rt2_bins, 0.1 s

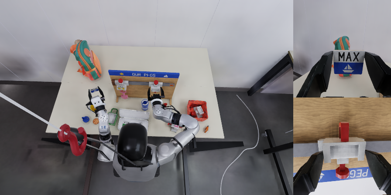R 391 -84 219, 98 8 -17, -8 100 0, 63. L 346 271 258, 88 41 23, 42 -91 0, 47. Camera -107 -45 1069, 46 1 -89, 4 -100 1

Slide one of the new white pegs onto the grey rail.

0 128 128 128 128 128 128 58 128 128 128 128 128 128 248
